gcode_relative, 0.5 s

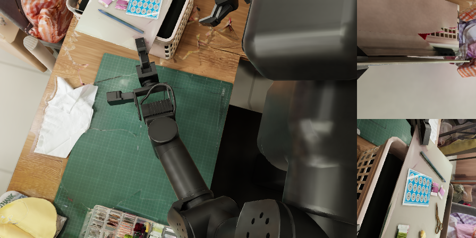R 263 -322 171, 79 24 -57, 29 -96 -1, 107. L 393 -174 152, 48 -88 2, -1 2 100, 5. Camera 175 205 972, 6 -23 -97, -97 -26 0

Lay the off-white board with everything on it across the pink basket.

T2 G91 G1 X0.6 Y0.3 Z-5.3 A0.5 B0.3 C-0.2 S0.0
